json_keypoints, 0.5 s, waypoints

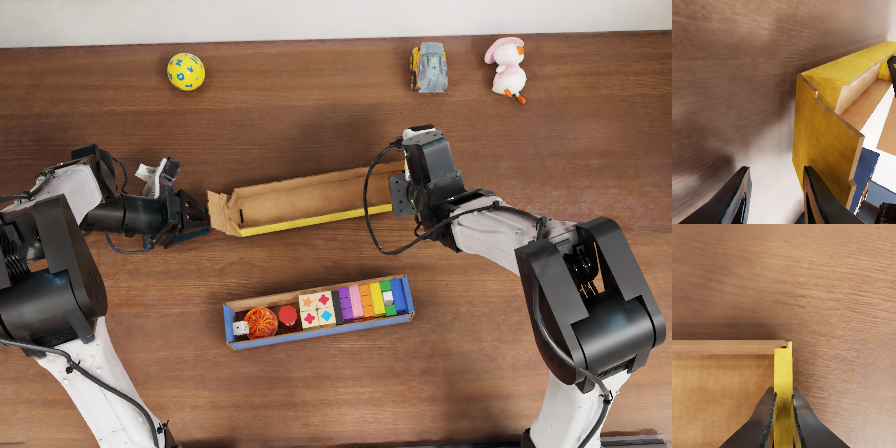R 450 -112 26, 62 9 -78, 16 -99 1, 9. L 383 224 27, 11 -78 -61, 12 -60 79, 31. Camera 33 30 896, 37 -1 -93, -3 -100 0
{"right": {"points": [376.4, -122.1, 119.7, 448.2, -97.6, 25.6, 452.7, -125.8, 26.1]}, "left": {"points": [369.7, 318.5, 100.7, 386.1, 209.2, 47.6, 380.1, 239.6, 7.4]}}

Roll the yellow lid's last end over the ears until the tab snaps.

{"right": {"points": [375.7, -120.7, 119.5, 447.3, -99.5, 25.0, 450.6, -119.7, 25.2]}, "left": {"points": [378.4, 295.3, 105.2, 397.7, 180.4, 66.7, 393.5, 206.1, 22.4]}}
